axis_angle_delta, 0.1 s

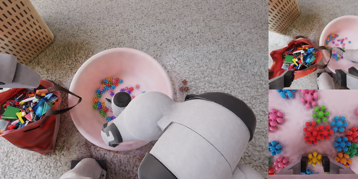R 283 57 17, -12 8 -99, -61 -79 0, 28. L 329 341 442, -1 2 -100, -1 -100 -2, 77. Camera 190 -10 871, 27 -1 -96, -2 -100 0

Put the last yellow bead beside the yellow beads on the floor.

right position: -0.1 0.0 0.4; gripper: 2.2
left position: 0.0 0.0 0.0; gripper: 7.7
